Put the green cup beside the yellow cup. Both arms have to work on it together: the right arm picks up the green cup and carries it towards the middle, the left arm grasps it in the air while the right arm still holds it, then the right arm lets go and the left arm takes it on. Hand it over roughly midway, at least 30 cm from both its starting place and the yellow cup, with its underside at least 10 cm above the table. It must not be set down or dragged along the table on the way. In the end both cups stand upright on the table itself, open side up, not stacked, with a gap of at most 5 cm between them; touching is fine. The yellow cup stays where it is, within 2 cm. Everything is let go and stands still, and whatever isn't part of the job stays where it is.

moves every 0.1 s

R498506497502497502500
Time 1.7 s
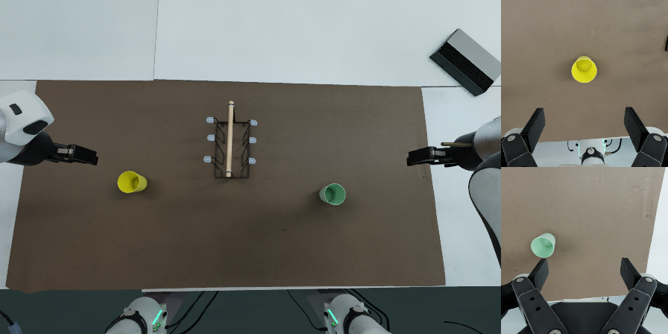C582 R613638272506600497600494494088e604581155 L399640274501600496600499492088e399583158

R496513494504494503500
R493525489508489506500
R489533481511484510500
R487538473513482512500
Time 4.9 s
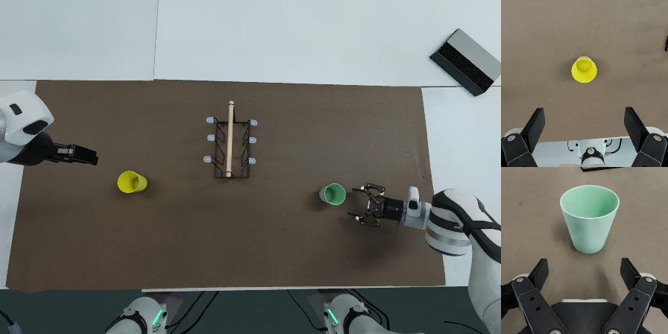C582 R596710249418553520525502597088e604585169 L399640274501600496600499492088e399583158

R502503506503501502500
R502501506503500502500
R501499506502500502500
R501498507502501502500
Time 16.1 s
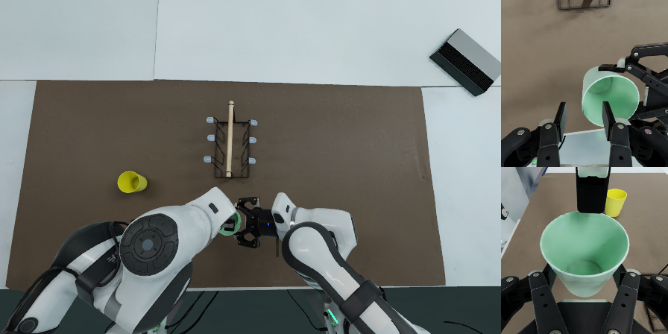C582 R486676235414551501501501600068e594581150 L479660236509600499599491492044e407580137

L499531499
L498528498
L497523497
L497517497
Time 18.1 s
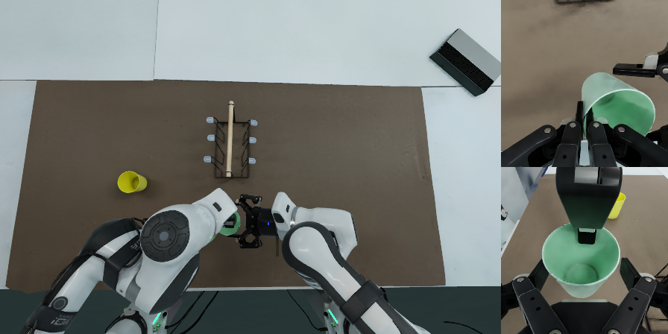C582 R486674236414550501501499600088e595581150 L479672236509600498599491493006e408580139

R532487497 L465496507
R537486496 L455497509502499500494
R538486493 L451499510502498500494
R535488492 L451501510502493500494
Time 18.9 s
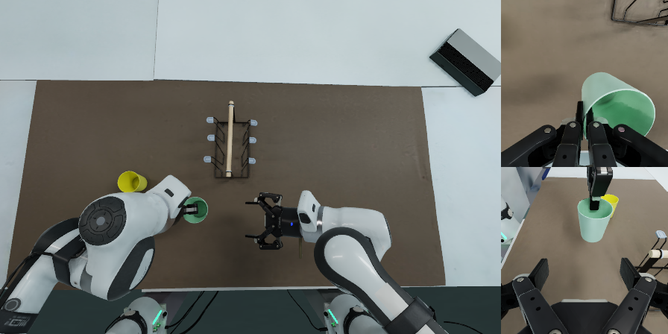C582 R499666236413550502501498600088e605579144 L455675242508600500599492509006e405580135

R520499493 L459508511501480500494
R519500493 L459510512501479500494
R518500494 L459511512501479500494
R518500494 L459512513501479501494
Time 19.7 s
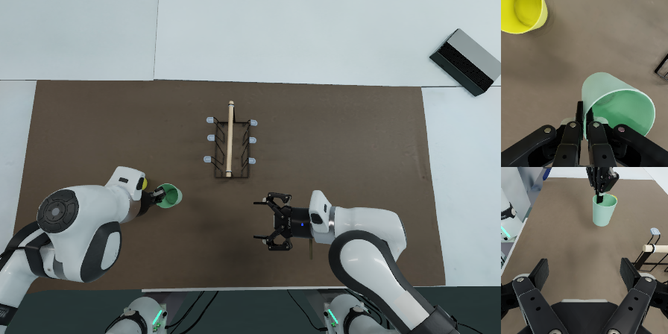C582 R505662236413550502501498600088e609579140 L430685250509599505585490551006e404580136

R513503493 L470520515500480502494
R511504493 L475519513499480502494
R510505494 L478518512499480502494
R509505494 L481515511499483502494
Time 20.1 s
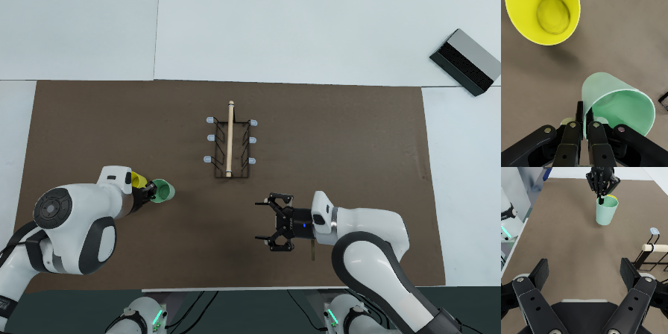C582 R506662236413550502501498600088e610579140 L424690252508599506574490566006e404580138

R509505495 L483513510499487502494
R508504495 L486511509499492502494
R506502497 L487510508499496503494
R503500498 L490507507500498503494
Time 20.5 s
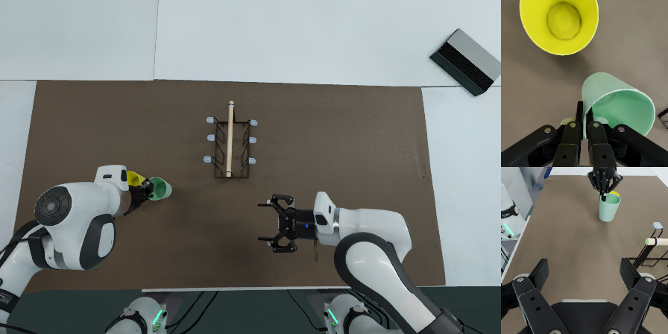C582 R508663235414551501501500600088e611579139 L420694254508599507566490574006e404580141

L491507506
L491507506
L491506506
L490507506
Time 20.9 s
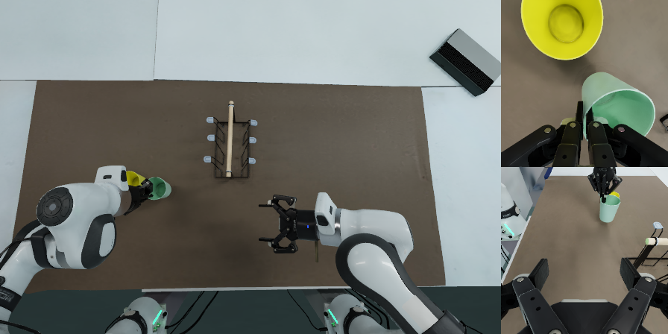C582 R508663234414551501501500600088e611579138 L419696254507599507566490575006e404580142

L490508506
L490508506
L492506506
L493503506
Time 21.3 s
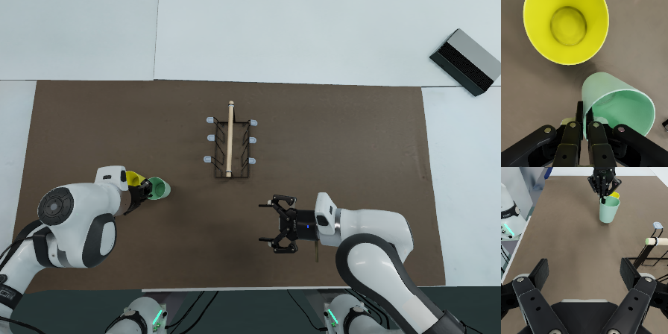C582 R508663234414551501501500600088e611579138 L418698254507599507565490575006e403580142

L494502506
L494501506
L494501506
L496500505
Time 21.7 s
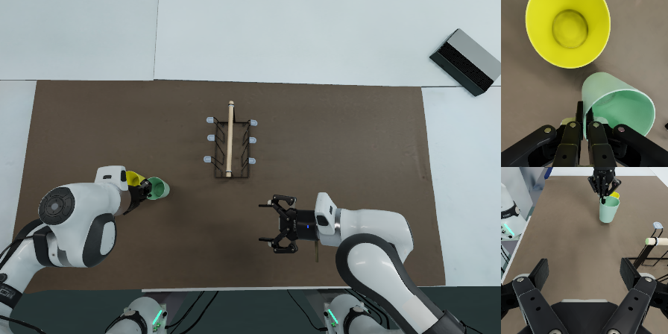C582 R508663234414551501501500600088e611579138 L417698254506600507566491575006e403580143

L498500505
L500499505
L501498505
L501498503
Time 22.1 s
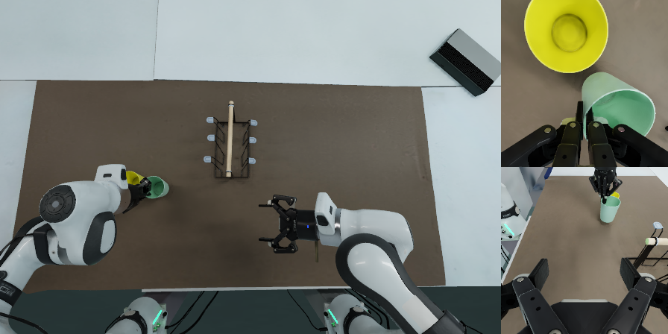C582 R508663234414551501501500600088e611579138 L416698255505600507566491574006e403580144

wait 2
L500500498
L500500497
L500500497
L500500497
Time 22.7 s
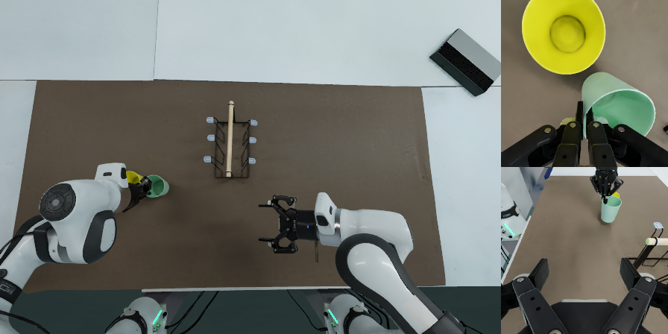C582 R508663234414551500501500600088e611579138 L417698256505600507566491575006e403580145

L500499498
hold
hold
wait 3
L500502499
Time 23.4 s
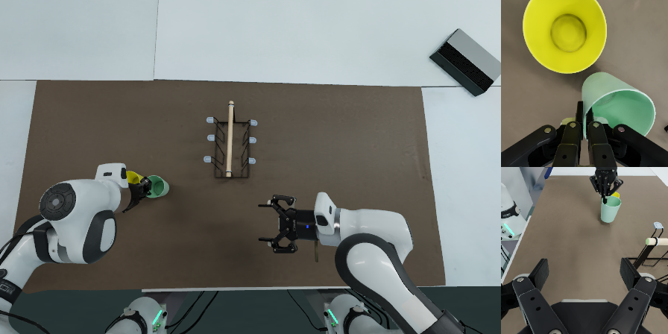C582 R508663234414551500501500600088e611579139 L417698255505600507566492575006e403580145

L500505499
L500507499
L500510499
L500512499
L500513499
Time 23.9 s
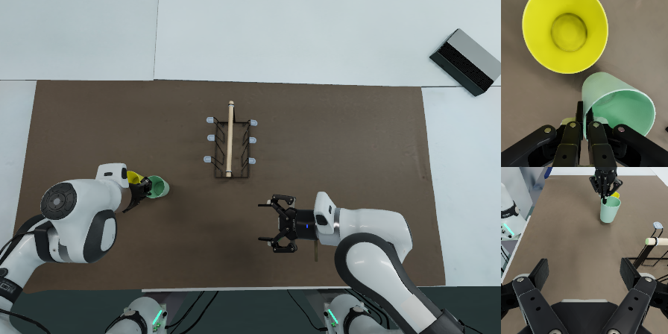C582 R508663235414551500501500600088e611579139 L417699255505600506566492575006e403580145

L500514500
L500515501
L500514501
L500515501
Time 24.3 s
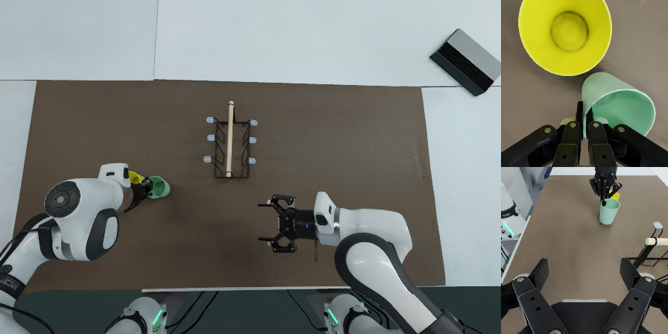C582 R508663235414551500501500600088e611579139 L417701255505600505566493575006e403580147

L500516501
L500515501
L500515500
L500515500
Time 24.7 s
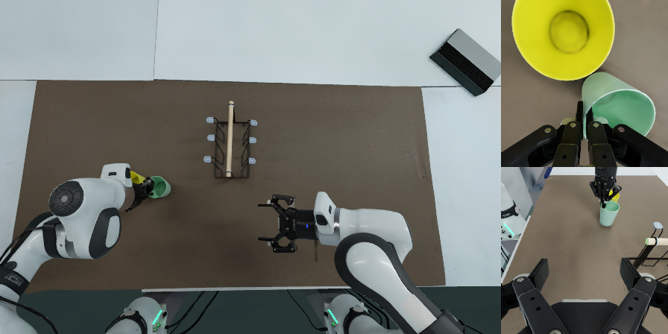C582 R508663235414551500501500600088e611579139 L417704255505600505566493575006e403581148

L500514500
L500515500
L500500500500500500494
hold
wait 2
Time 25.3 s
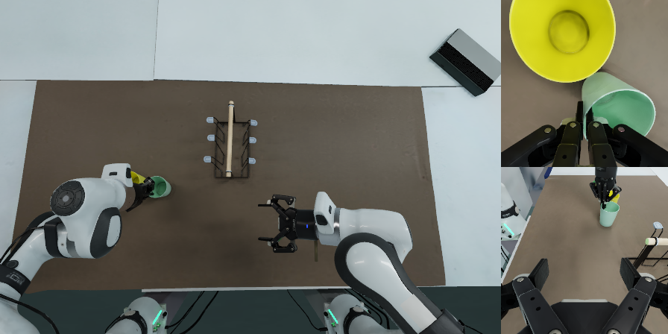C582 R508663235414551500501500600088e611579139 L417704255505600505566493575006e403581149

L500500499500500500534
L500500499500500500534
L500500499500500500534
L500500499500500500522
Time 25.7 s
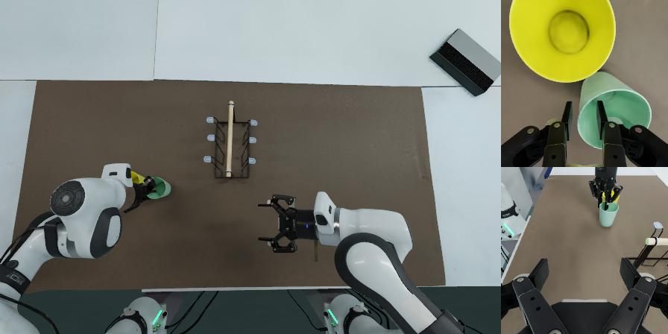C582 R508663235414551500501500600088e611579139 L417704255505600505566493575031e403581149

L499493499500500500509
L499487499
L498470498
L497455496
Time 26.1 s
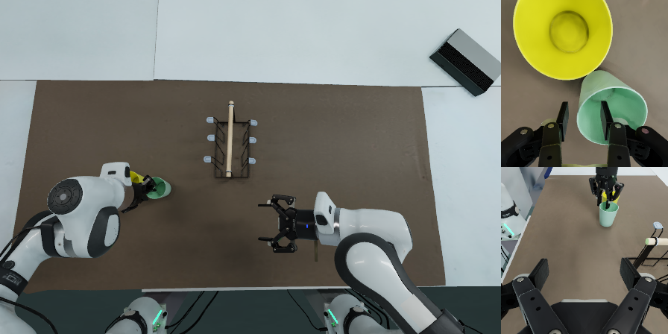C582 R508663235414551500501500600088e611579139 L417701256505600504566494575040e403581147

L496440495501500500522
L495431493501500500522
L496438493502500500540
L497448493502500500535
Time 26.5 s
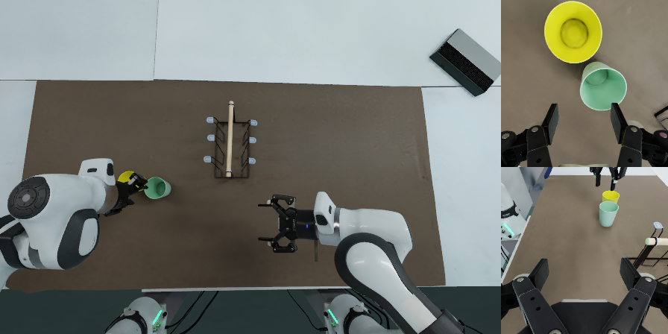C582 R508663235414551500501500600088e611579139 L415685255505600504566494575062e403580139

L498469495501500499526
L499486497500500499517
L500496499
hold
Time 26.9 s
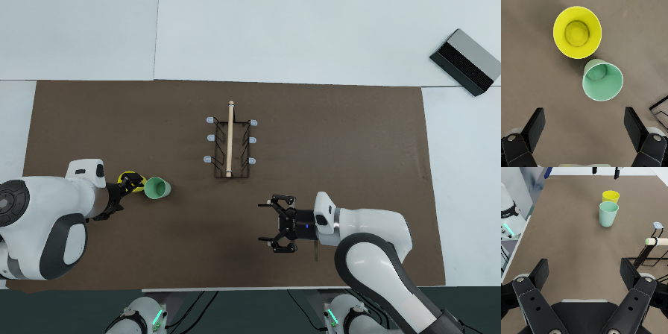C582 R508663235414551500501500600088e611579139 L415677254505600504565494575088e403580134

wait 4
L502501500
L502501500
L502501500
L502501500
L502501500
L502501500
L502501500
L502501500
L502501500
L502501500
hold
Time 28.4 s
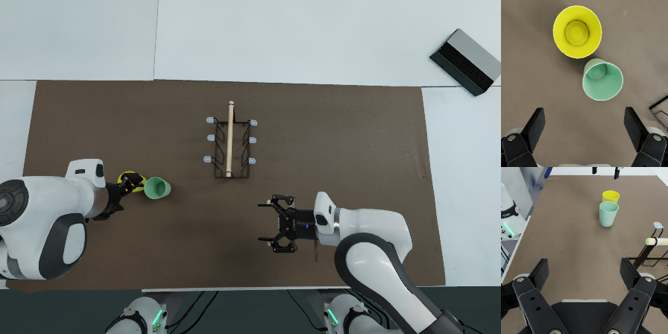C582 R508663235414551500501500600088e611579139 L415677253505600504565493575088e403580135

hold
hold
hold
hold
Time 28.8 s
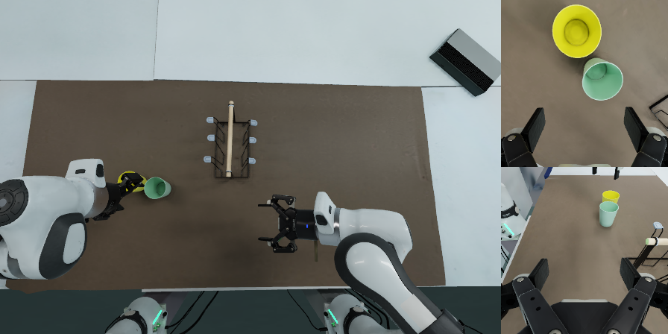C582 R508663235414551500501500600088e611579139 L415677253505600504566493575088e403580135

hold
hold
hold
hold
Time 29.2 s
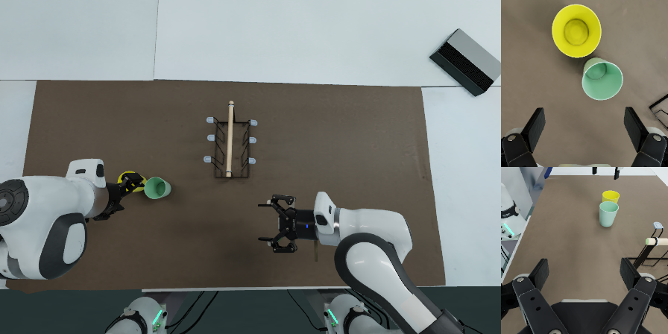C582 R508663235414551500501500600088e611579139 L415677253506600504566493575088e403580135

hold
hold
hold
hold
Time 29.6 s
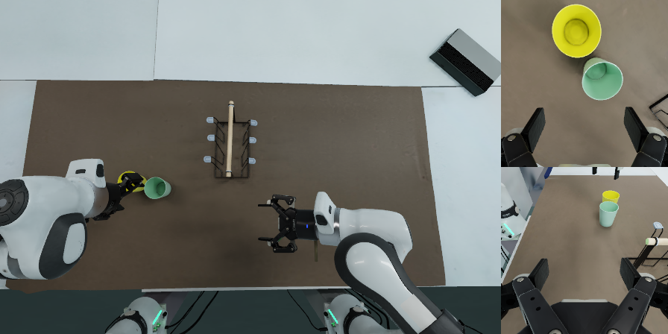C582 R508663235414551500501500600088e611579139 L415677253506600504566493575088e403580135

done
